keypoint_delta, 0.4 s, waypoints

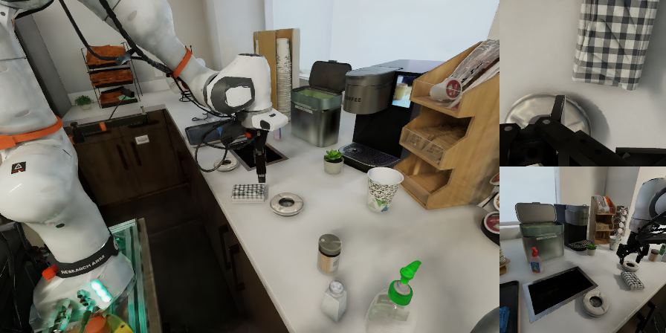R 1 402 650, 0 100 -1, 0 1 100, 88. Camera 484, -4 49 87, 100 9 0

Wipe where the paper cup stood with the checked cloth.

R468501497488500503508499502
